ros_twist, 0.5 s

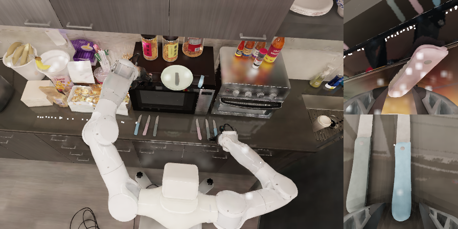R 454 -239 12, 42 5 -91, 12 -99 0, 37. L 675 224 312, 58 -29 -76, 46 89 1, 25. Camera -84 34 1216, 50 3 -87, 10 -100 2

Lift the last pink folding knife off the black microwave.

right_twist: {linear: {x: 0.000, y: 0.000, z: 0.000}, angular: {x: 0.00, y: 0.00, z: 0.00}}
right_gripper: {position: 0.038}
left_twist: {linear: {x: -0.003, y: -0.006, z: 0.000}, angular: {x: -0.02, y: 0.01, z: 0.36}}
left_gripper: {position: 0.038}
